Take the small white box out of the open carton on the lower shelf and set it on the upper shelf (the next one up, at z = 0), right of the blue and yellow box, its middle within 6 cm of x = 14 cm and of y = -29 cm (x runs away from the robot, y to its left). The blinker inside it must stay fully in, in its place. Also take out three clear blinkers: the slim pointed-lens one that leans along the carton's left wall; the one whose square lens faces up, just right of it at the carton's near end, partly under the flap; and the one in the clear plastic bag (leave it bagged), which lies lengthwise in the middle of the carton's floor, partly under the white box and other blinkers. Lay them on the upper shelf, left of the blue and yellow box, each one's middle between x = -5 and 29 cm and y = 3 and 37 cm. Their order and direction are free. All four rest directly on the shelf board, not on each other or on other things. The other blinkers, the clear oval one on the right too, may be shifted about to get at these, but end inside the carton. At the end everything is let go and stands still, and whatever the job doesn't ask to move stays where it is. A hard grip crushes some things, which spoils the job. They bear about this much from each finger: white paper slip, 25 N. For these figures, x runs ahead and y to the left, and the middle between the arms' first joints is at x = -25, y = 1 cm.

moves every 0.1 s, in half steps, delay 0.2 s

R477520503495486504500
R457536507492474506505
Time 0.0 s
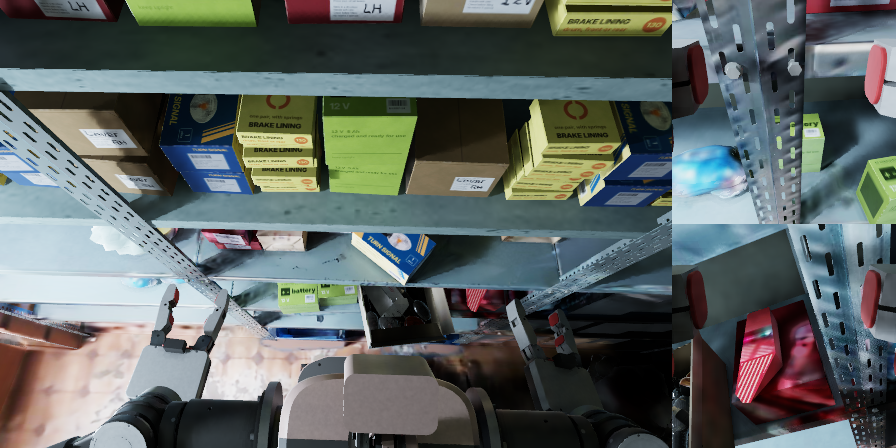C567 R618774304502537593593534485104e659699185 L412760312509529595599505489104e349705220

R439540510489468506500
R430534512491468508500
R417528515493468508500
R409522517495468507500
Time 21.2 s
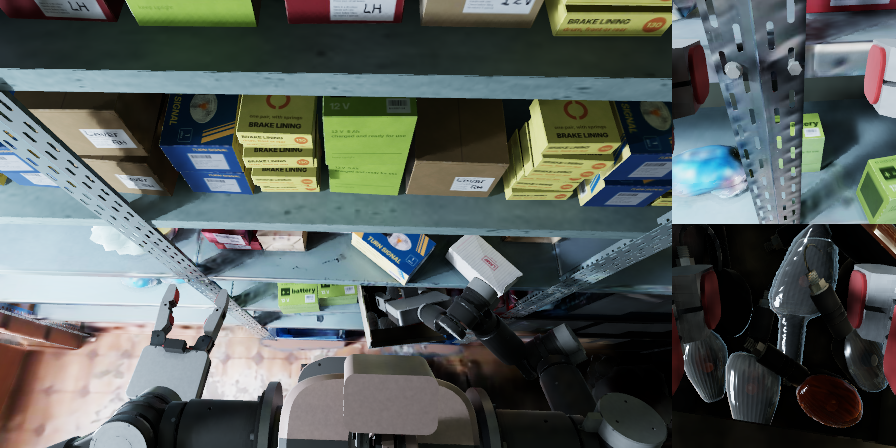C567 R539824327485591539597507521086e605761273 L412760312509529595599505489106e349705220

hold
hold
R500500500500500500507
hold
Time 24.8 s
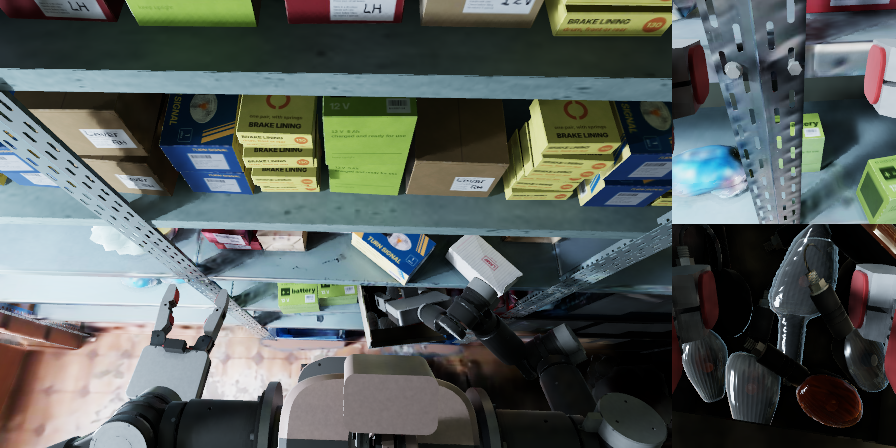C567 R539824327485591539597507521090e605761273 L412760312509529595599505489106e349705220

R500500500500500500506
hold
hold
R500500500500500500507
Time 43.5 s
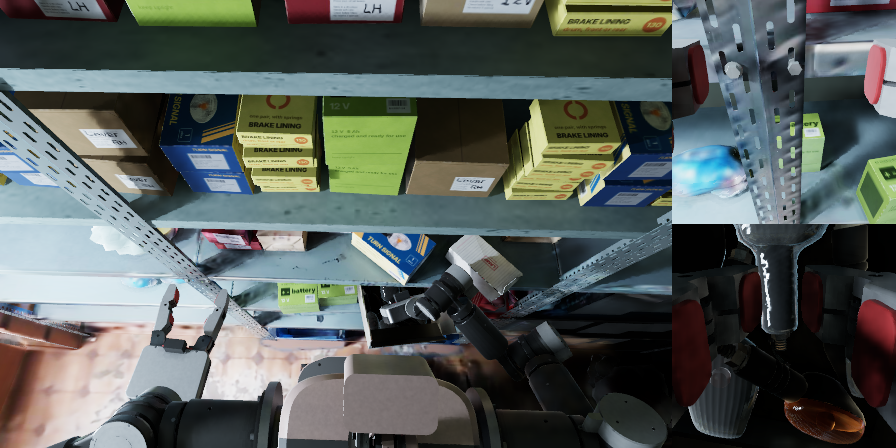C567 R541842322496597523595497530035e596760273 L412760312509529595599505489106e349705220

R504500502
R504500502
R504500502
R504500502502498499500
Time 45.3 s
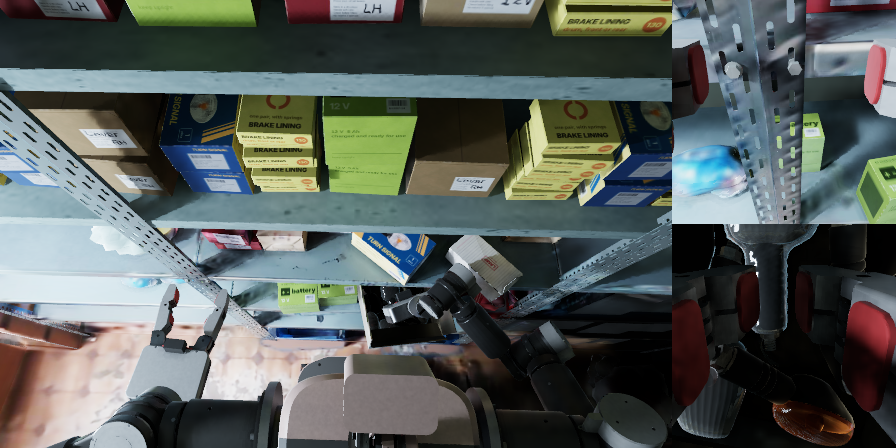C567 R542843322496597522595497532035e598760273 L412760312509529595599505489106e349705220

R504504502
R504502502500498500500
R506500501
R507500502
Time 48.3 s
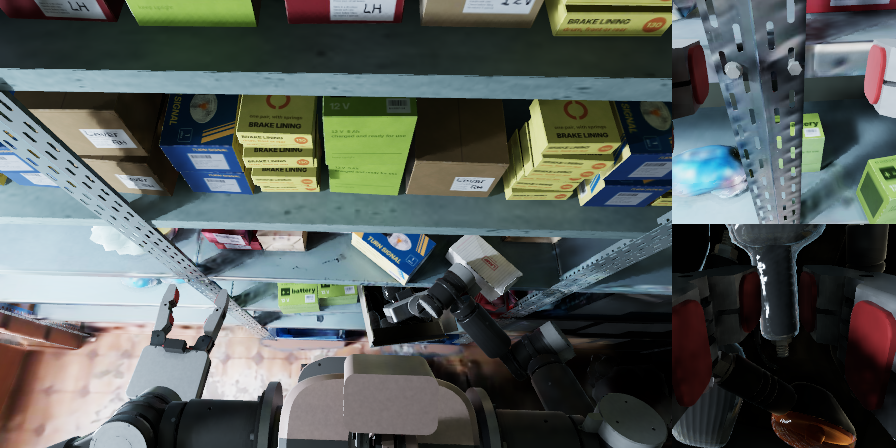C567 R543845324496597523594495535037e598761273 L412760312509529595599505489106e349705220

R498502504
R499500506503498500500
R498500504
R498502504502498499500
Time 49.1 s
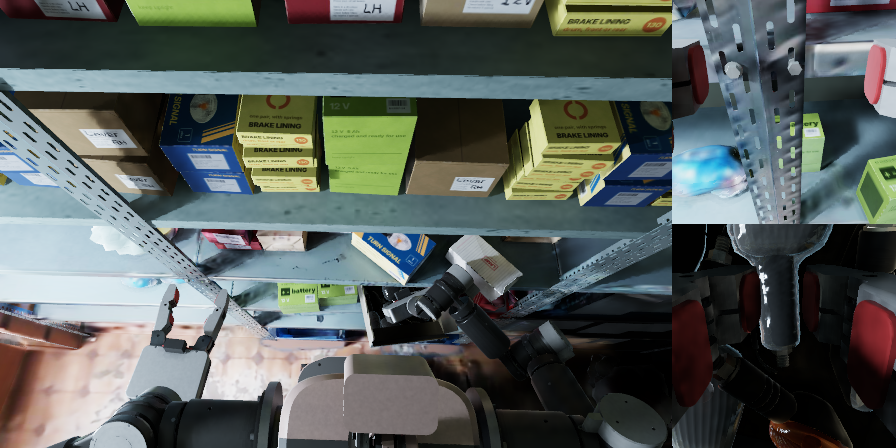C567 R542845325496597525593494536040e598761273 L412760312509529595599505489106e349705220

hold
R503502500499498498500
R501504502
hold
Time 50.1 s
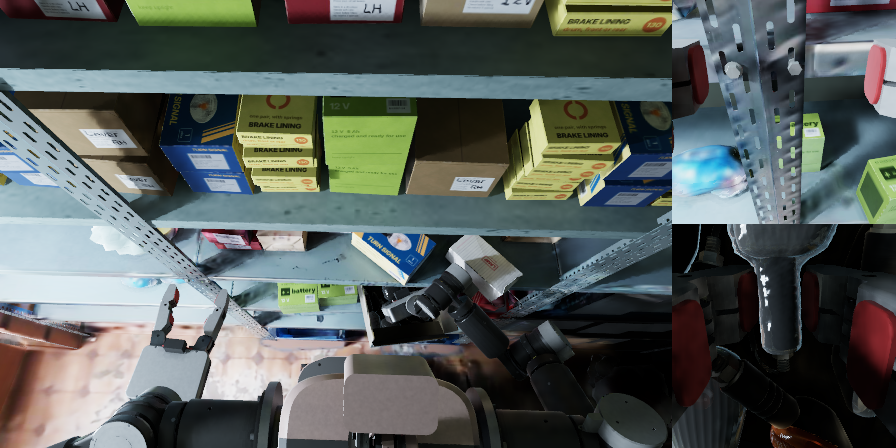C567 R542846325496597524593494537040e598761273 L412760312509529595599505489106e349705220

R500502500
hold
R500502500500500503494
hold
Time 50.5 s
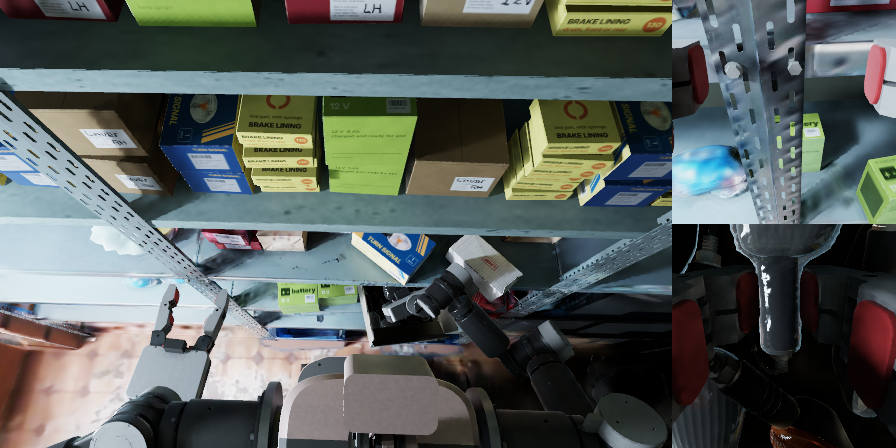C567 R542847325496597523593495537035e598761273 L412760312509529595599505489106e349705220

R502502499500500500505
hold
hold
hold
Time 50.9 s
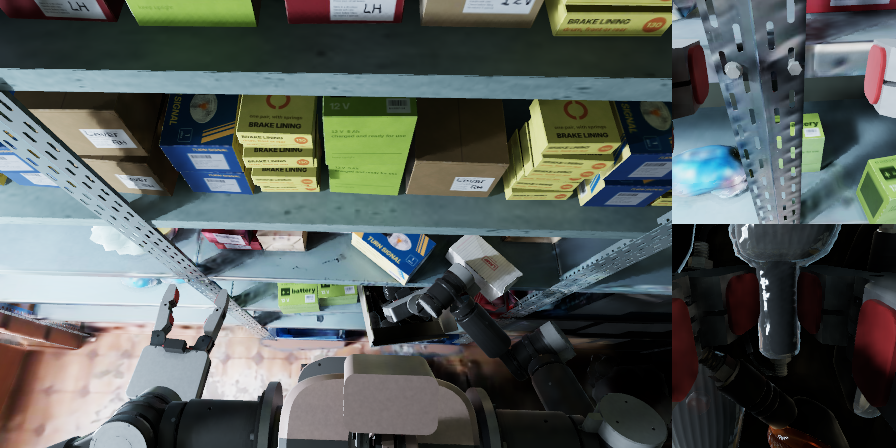C567 R542847326495597524592495538024e599761273 L412760312509529595599505489106e349705220

R500502500500500500496
hold
R499502498500500500507
R499500498500500500509
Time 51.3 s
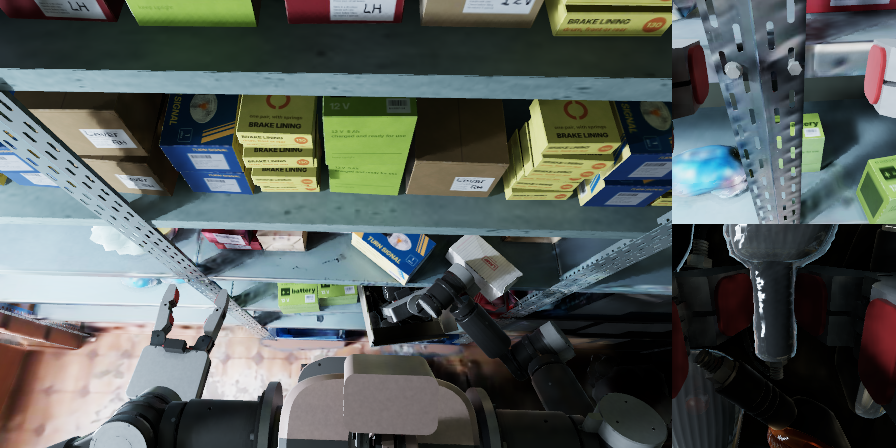C567 R542846326495597524592495538012e599761273 L412760312509529595599505489106e349705220

hold
R498498501500500500505
hold
hold
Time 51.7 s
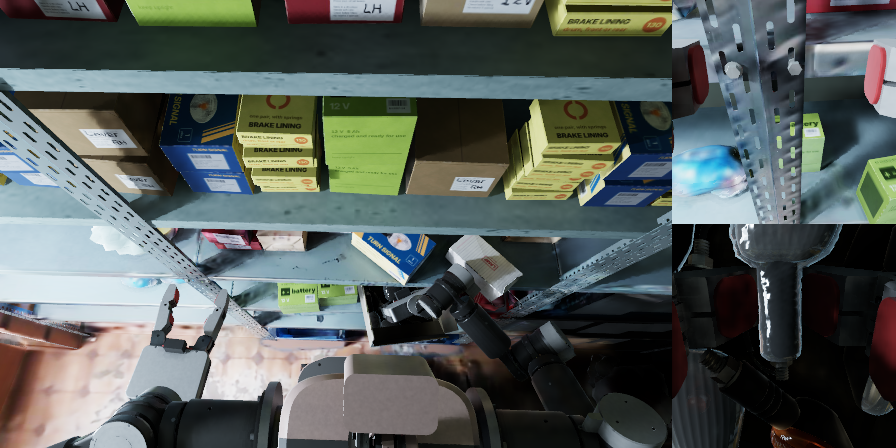C567 R543847325496597524592495538020e599761273 L412760312509529595599505489106e349705220

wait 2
R500492500
R500482500500502503500
R497474500504506505500
R497470500508508504500
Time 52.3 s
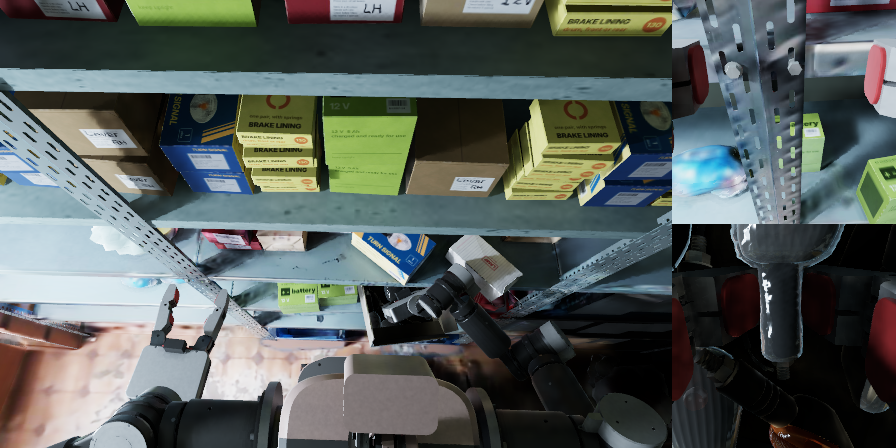C567 R543845325496597524593495537020e599761273 L412760312509529595599505489106e349705220

R493466498511506504500
R493464498512506503500
R493464498507508502500
R493466495501508504500
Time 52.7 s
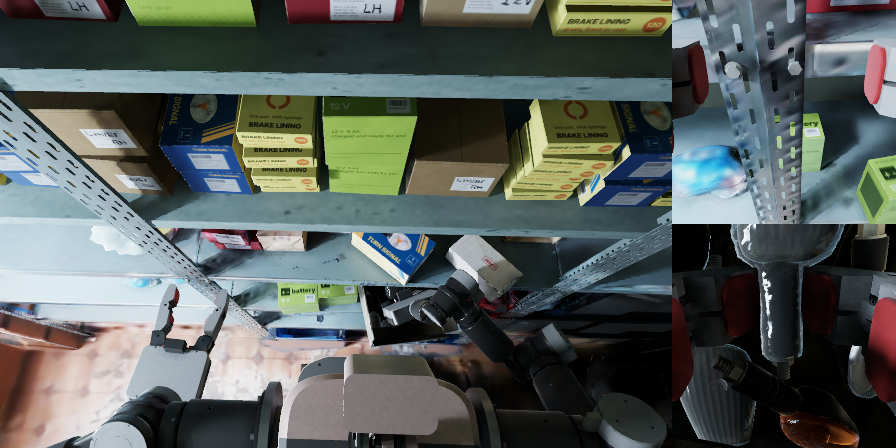C567 R542838325494595531595495531020e599762272 L412760312509529595599505489106e349705220

R492466496501508504500
R493464498500508503500
R494478499
R497494503
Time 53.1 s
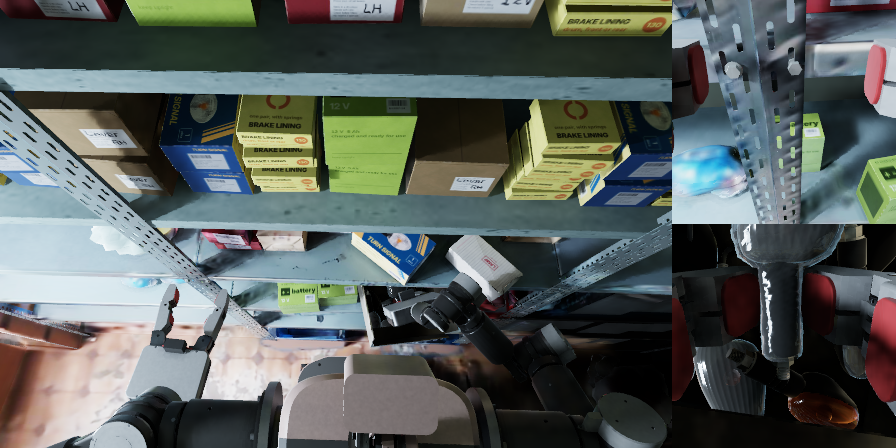C567 R542831324495595531597497525020e598761273 L412760312509529595599505489106e349705220

hold
hold
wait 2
R499488498518502503500
R497476497533502507500
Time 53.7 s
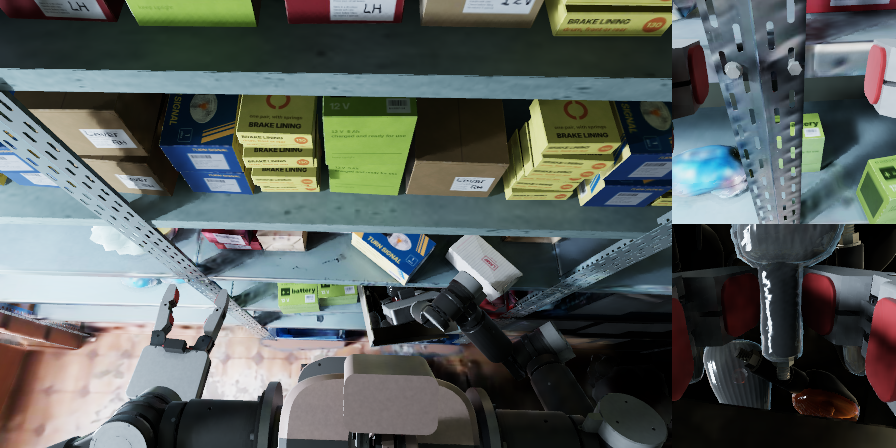C567 R542830324495595532597497525020e598761272 L412760312509529595599505489106e349705220

R502474490528500506500
R507472492524500504500
R513472487507494499500
R521468481493490498500
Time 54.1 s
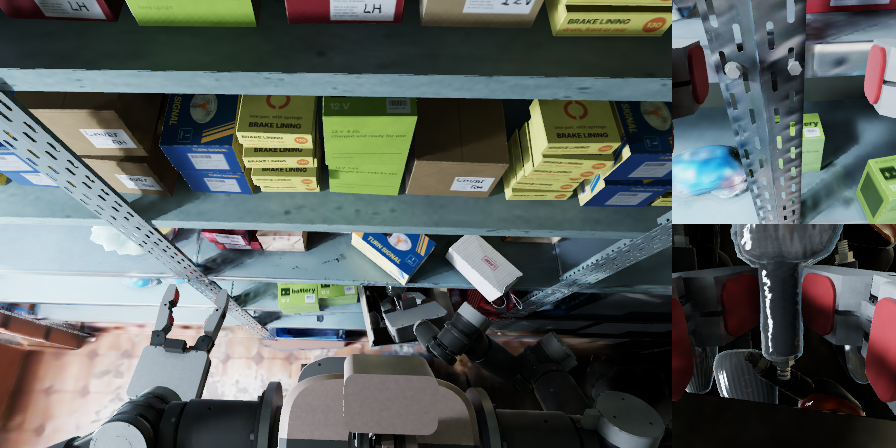C567 R541823324491585552597497523020e602765268 L412760312509529595599505489106e349705220

R522456482484488500500
R521454478480484498500
R515446470480480501500
R509438467481476502500
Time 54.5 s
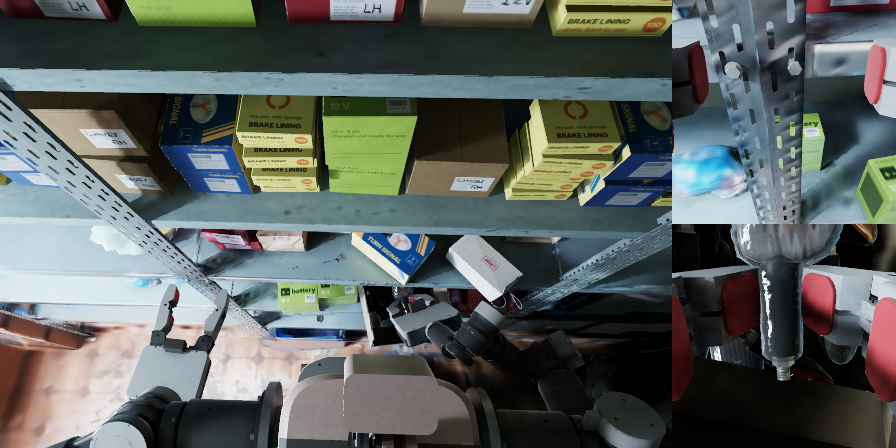C567 R545814317486591539594499535020e603761273 L412760312509529595599505489106e349705220

R500438464484472505500
R487434462486468508500
R476440460490466510500e485478517
R466442461494466515500e483484511
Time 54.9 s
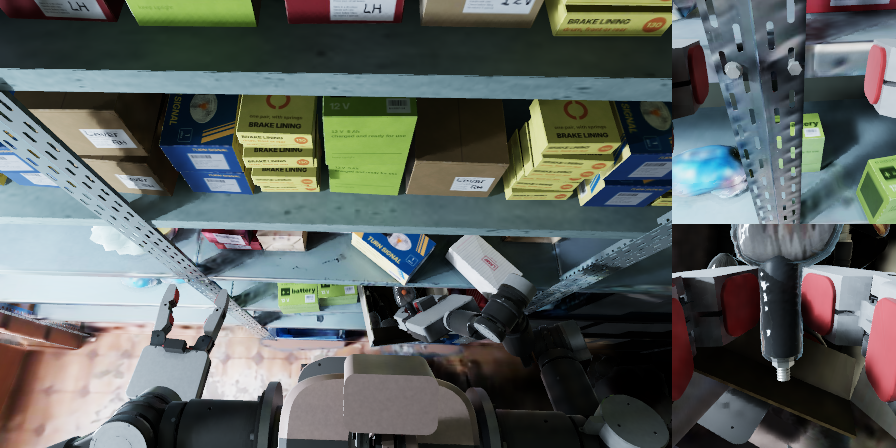C567 R545802310477594525585507552020e603755280 L412760312509529595599505489106e349705220

R454446462498468517500
R451450465501468517500
R444450468504468517500
R439454472507470518500
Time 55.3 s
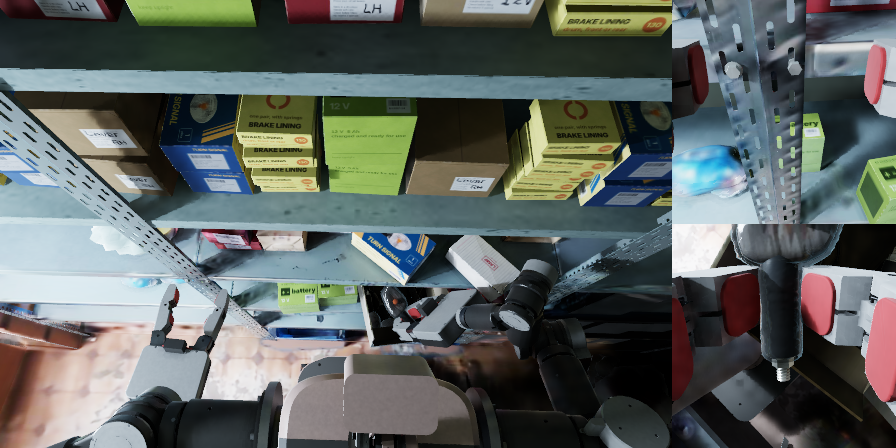C567 R537791302462591516568516571020e600752283 L412760312509529595599505489106e349705220

R434454479509472521500
R431454481512472521500
R429454488515474522500
R427452495516476520500
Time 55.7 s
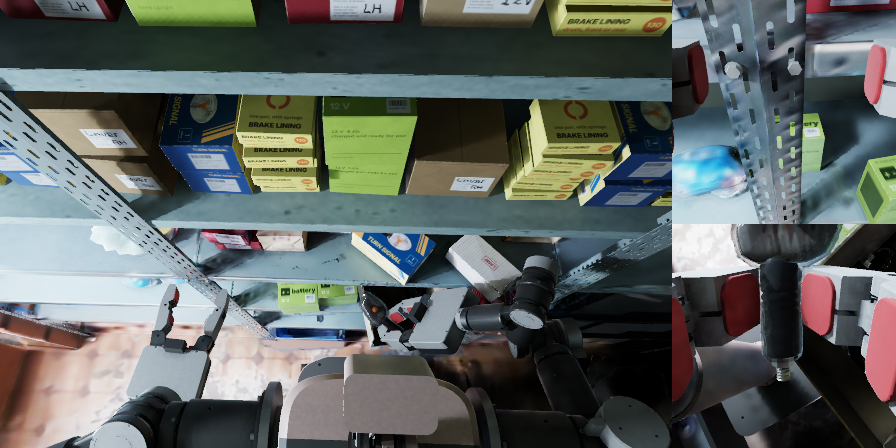C567 R523781297446583512548519586020e598751283 L412760312509529595599505489106e349705220

R426452503518480519500
R426454510521482519500e482508487
R431452522522486518500e480506488
R435450531521490517500
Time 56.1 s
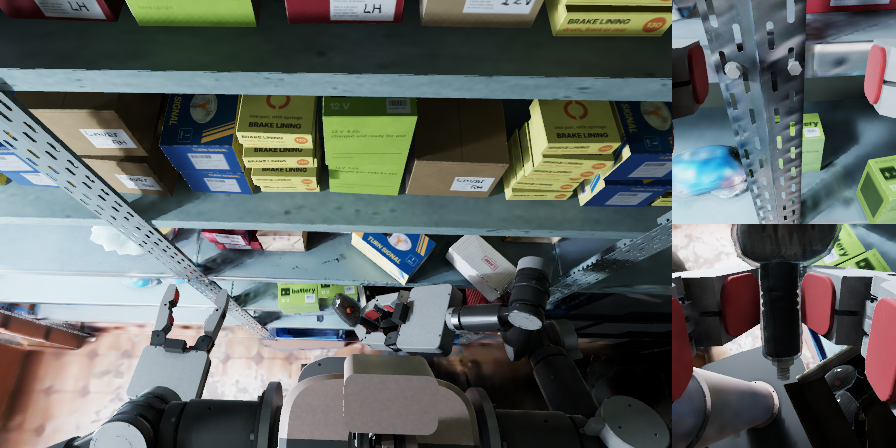C567 R506770298432572513530512595020e596752281 L412760312509529595599505489106e349705220

R445450544520496512500
R453450553520502509500
R464452557519504508500
R474456557517508505500
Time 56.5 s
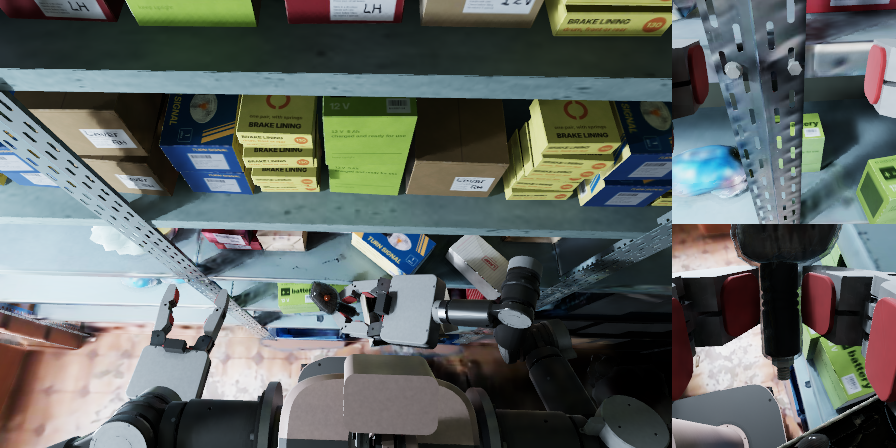C567 R494759307424562521526500596020e592751281 L412760312509529595599505489106e349705220

R483464552514510502500e472486500
R489470547511508501500e469488497
R491474540507508502500
R496478537506510501500
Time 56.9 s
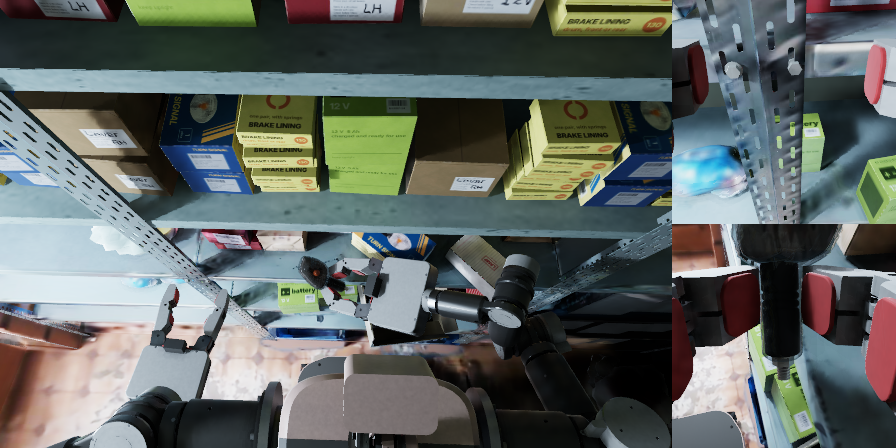C567 R490751319425557532532489594020e589748283 L412760312509529595599505489106e349705220

R495486529504508499500
R494496525504506499500e480502488
R492512519e481516477
R488524507
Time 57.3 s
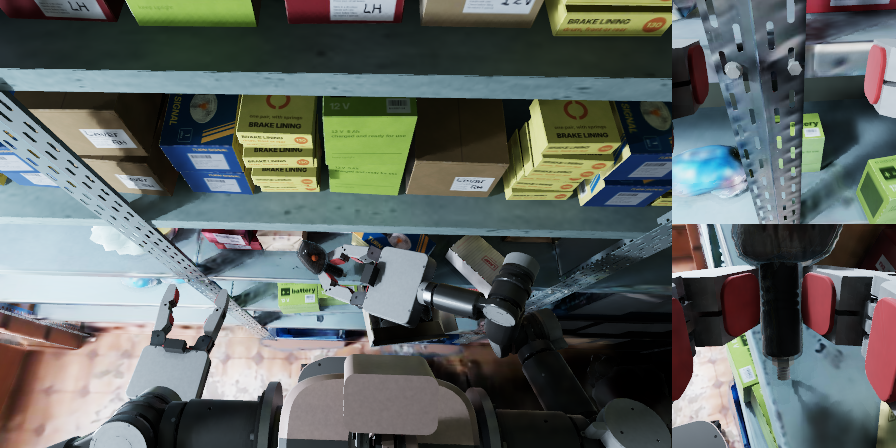C567 R489748326427556539538485591020e586747282 L412760312509529595599505489106e349705220

R488526504
R488524504
R488518504
R488518504
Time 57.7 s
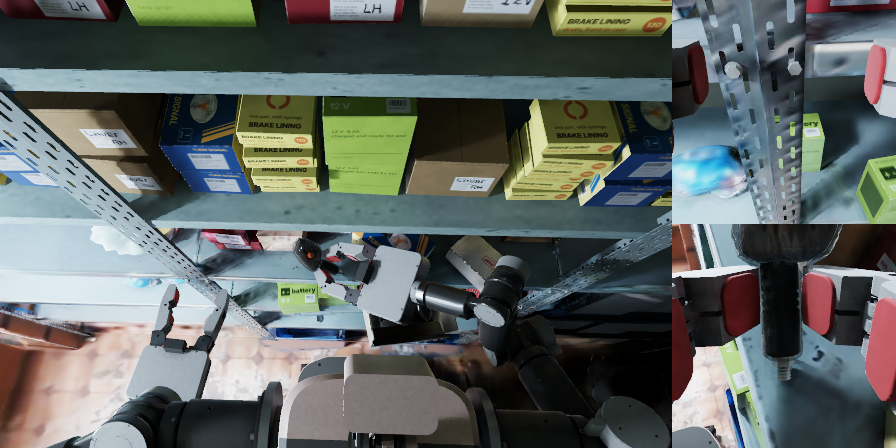C567 R486752328426555539538486591020e584749279 L412760312509529595599505489106e349705220

R487516506e488508482
R485514504e486506483
R492508499
hold
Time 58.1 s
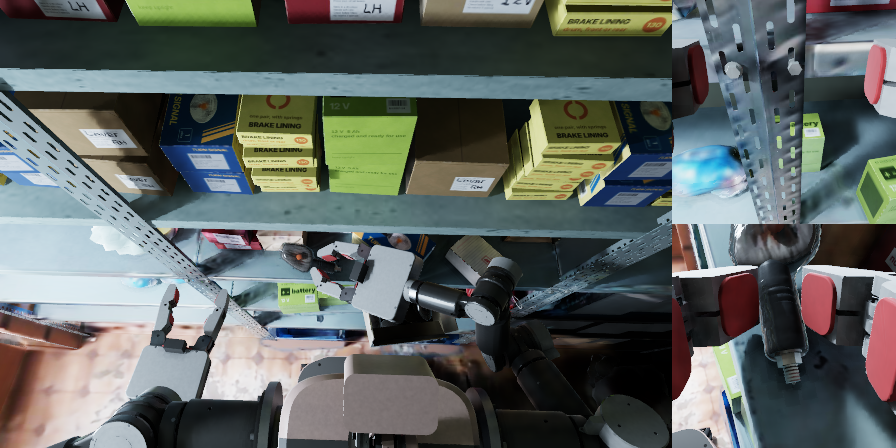C567 R483755329427555540538485591020e583751276 L412760312509529595599505489106e349705220

hold
hold
R500500500500500500529
R500500500500500500529
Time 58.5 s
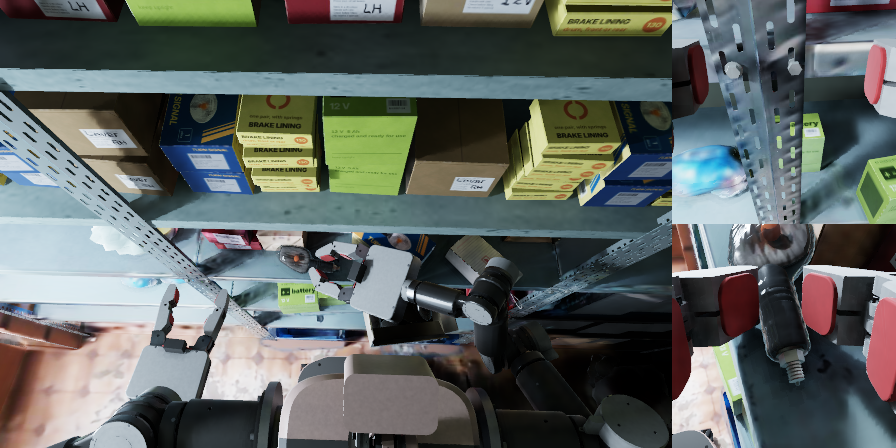C567 R483755329427555540538485591020e583752276 L412760312509529595599505489106e349705220

R500500500500500500509
R500500500
hold
hold
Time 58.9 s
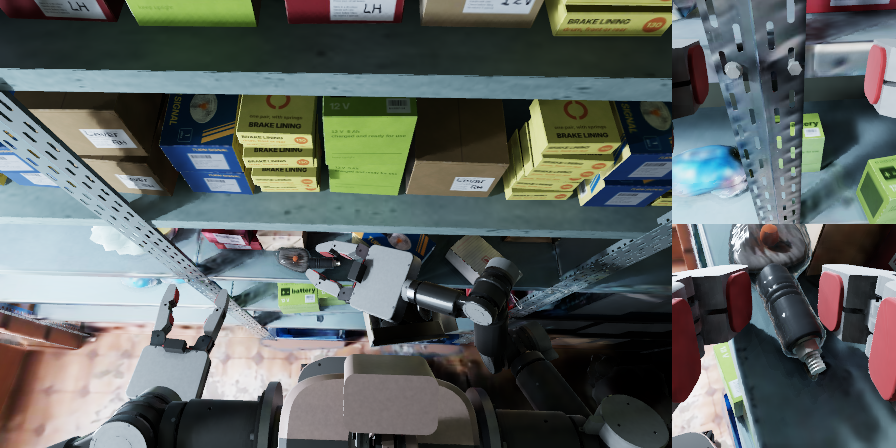C567 R483754329426555540539486591047e583752276 L412760312509529595599505489106e349705220

hold
hold
hold
hold
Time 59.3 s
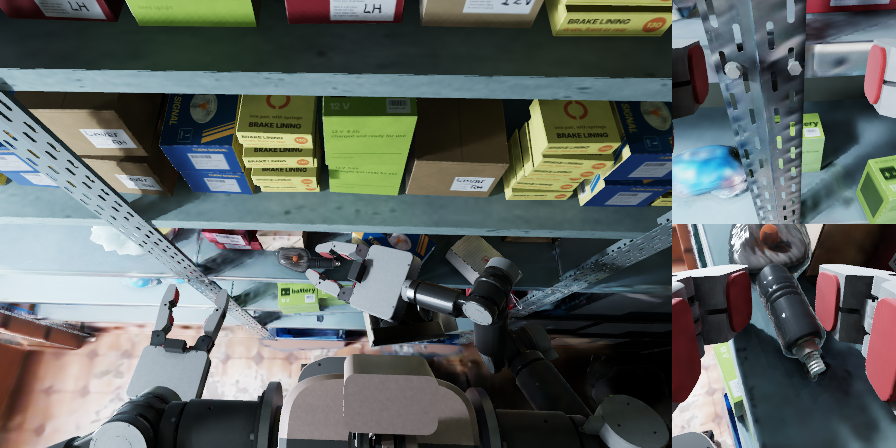C567 R483754330426555540539486591046e583751276 L412760312509529595599505489106e349705220

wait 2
R511486494
R520472487
R522466485
R522466485
R522464485
R522464485
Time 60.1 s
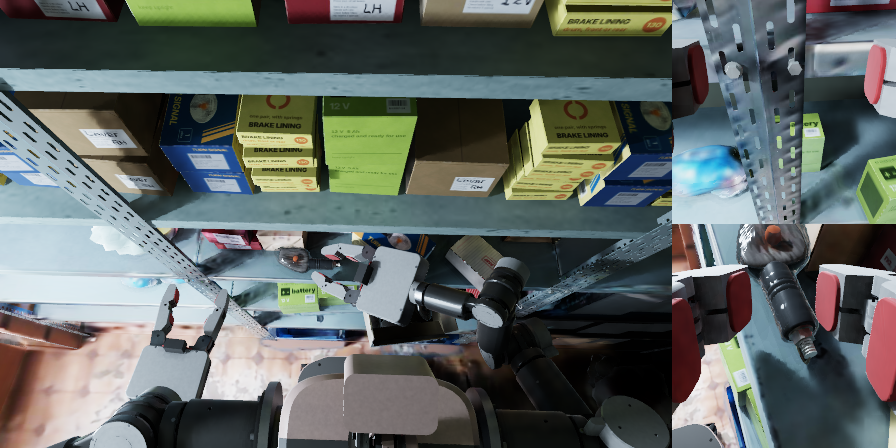C567 R488750326427556539538486591046e582748279 L412760312509529595599505489106e349705220

R512478493
R502494499
Re492502493
hold
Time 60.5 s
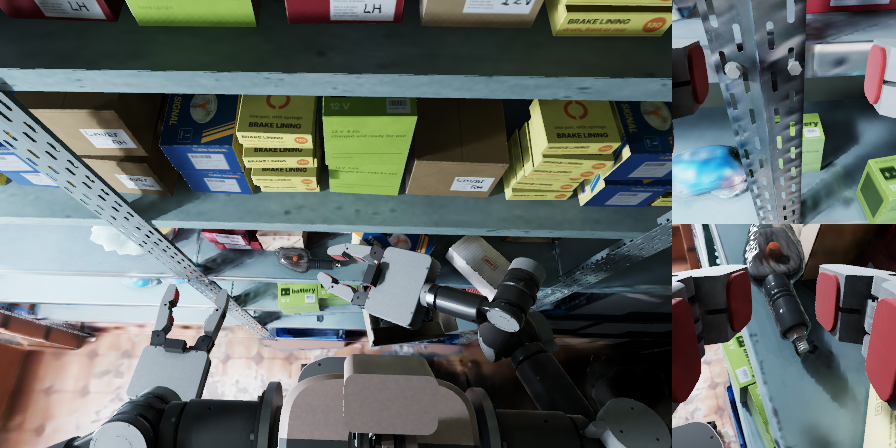C567 R491745325427556540538485591046e581745281 L412760312509529595599505489106e349705220

hold
hold
hold
R515494477487504506500
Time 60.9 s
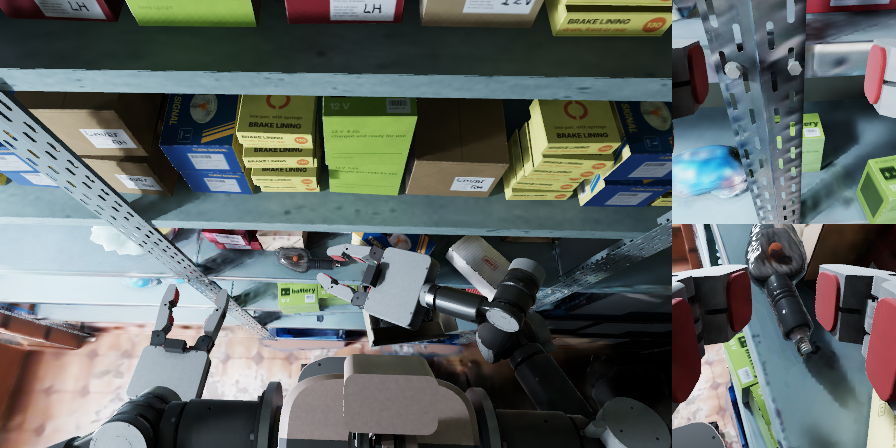C567 R490745324427556540538486591046e580745280 L412760312509529595599505489106e349705220

R533490455473508511500
R540494450469510512500
R541504452469512509500
R543518455469512507500
R546530461470514501500
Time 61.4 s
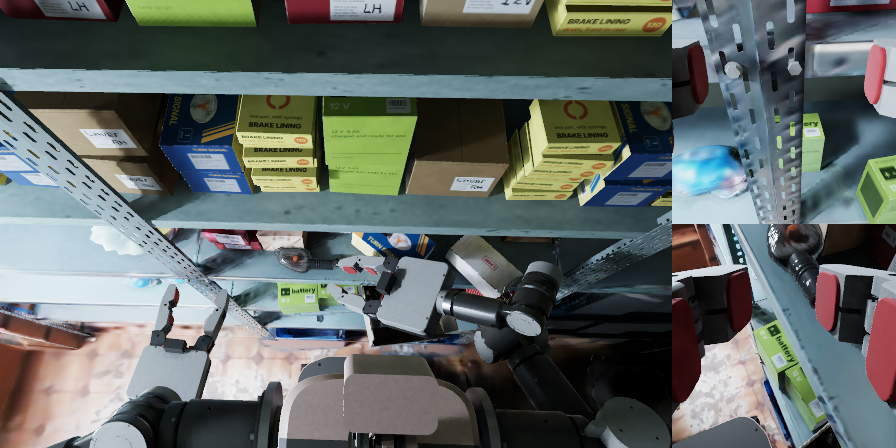C567 R499744314425558533546509588046e579744280 L412760312509529595599505489106e349705220

R549546466471516495500
R550558470472516494500
R552574479474518490500
R550582486476520486500e529526495
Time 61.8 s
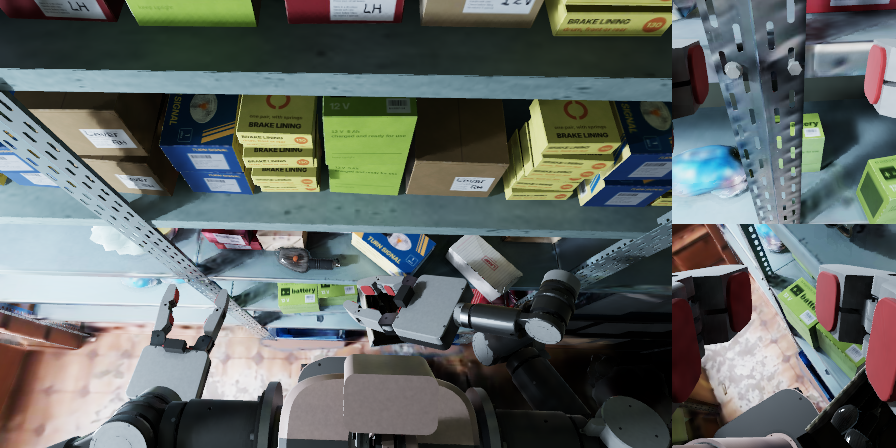C567 R508754305429566526555527579046e580746278 L412760312509529595599505489106e349705220

R548588492479520483510e535530492
R547594501483520483511
R542596507487520480510
R537598511488520479510
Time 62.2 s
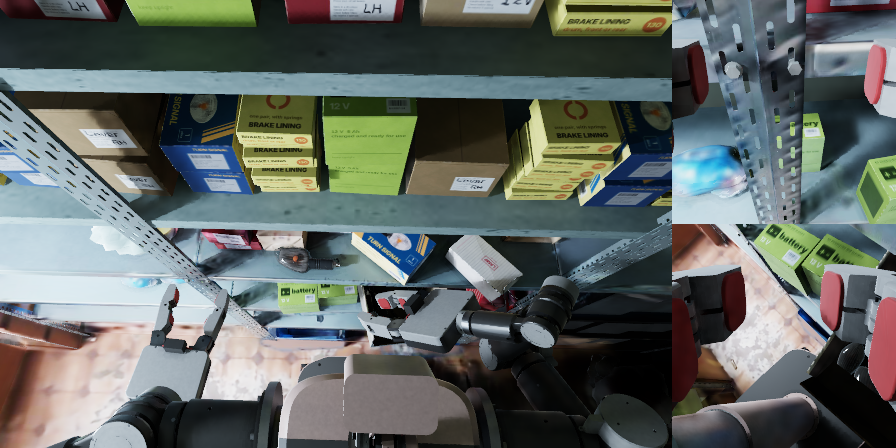C567 R519773303442577525569532565053e585752275 L412760312509529595599505489106e349705220

R535598515489522480510
R533596519492522481511
R530598525495524481510
R528598529495524481513
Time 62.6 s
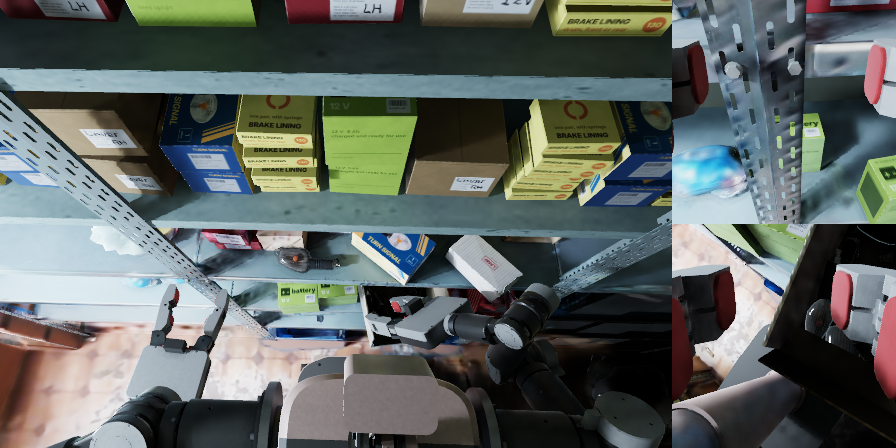C567 R527793307458587527583524550066e589759269 L412760312509529595599505489106e349705220

R524594530498524481506e512520477
R521584532499524483510
R518574532499522486500
R511562532501520489500
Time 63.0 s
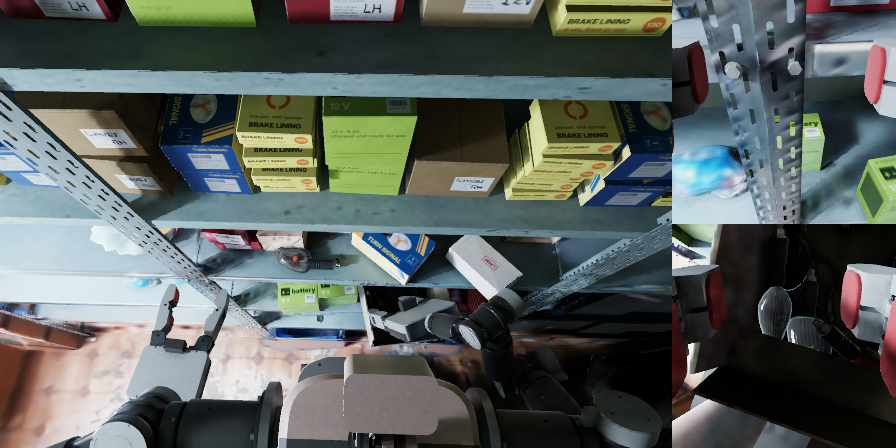C567 R532813315476592532594513533078e591764263 L412760312509529595599505489106e349705220

R507556528502518490500
R506546526502516493500
R504526515502508496500
R501508502502502499505
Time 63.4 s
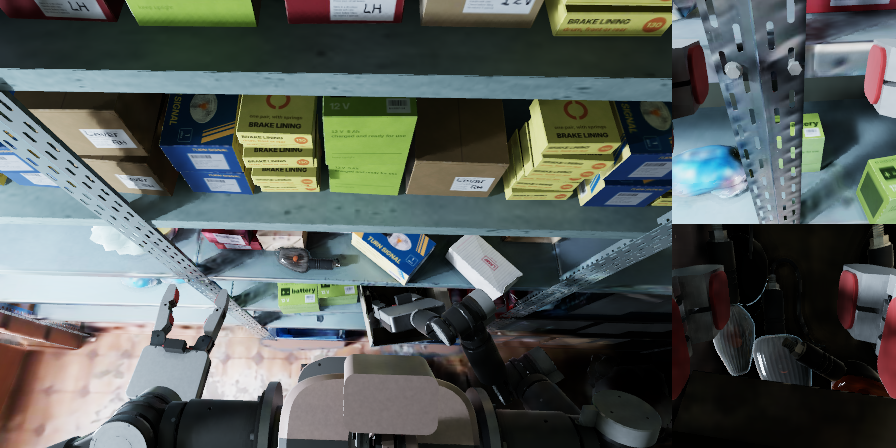C567 R535825322488593536598505519079e590765260 L412760312509529595599505489106e349705220

hold
hold
R500500500498500501506
hold
